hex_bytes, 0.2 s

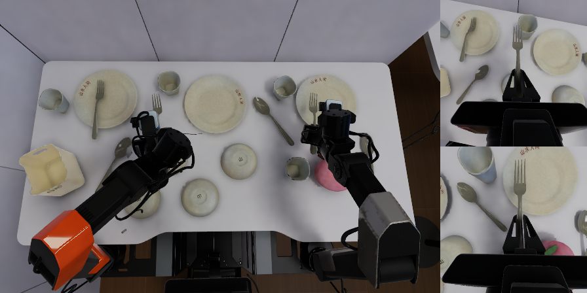R 299 764 240, 7 80 60, 99 0 -12, 10. L -147 702 201, -13 71 69, 98 1 18, 11. Camera 850, 2 97 23, 100 -2 0

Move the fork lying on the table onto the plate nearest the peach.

84F87B8A084E80F79AFFF7FC94E8B37AE84D845FFF
